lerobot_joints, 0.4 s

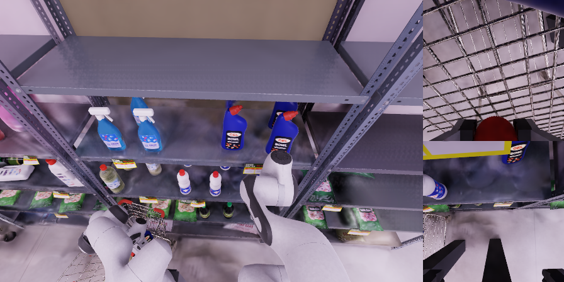R joints -1 -39 1 -158 1 121 46, 334 -227 318, 4 0 -100, -2 -100 0, 78. L joints 54 98 -4 -83 86 140 44, 194 532 -394, -52 28 -81, -50 -86 3, 30. Camera -82 -20 1149, 64 4 -76, 5 -100 0
{"right_j1.pos": -0.6, "right_j2.pos": -39.3, "right_j3.pos": 0.7, "right_j4.pos": -158.3, "right_j5.pos": 0.9, "right_j6.pos": 121.0, "right_j7.pos": 46.1, "right_grip.pos": 100, "left_j1.pos": 54.4, "left_j2.pos": 98.4, "left_j3.pos": -4.3, "left_j4.pos": -83.2, "left_j5.pos": 85.6, "left_j6.pos": 139.8, "left_j7.pos": 44.4, "left_grip.pos": 38}

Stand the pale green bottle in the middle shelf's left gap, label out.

{"right_j1.pos": -0.6, "right_j2.pos": -39.3, "right_j3.pos": 0.7, "right_j4.pos": -158.3, "right_j5.pos": 0.9, "right_j6.pos": 121.0, "right_j7.pos": 46.1, "right_grip.pos": 100, "left_j1.pos": 51.1, "left_j2.pos": 80.7, "left_j3.pos": -3.9, "left_j4.pos": -103.9, "left_j5.pos": 83.8, "left_j6.pos": 133.2, "left_j7.pos": 38.7, "left_grip.pos": 0}
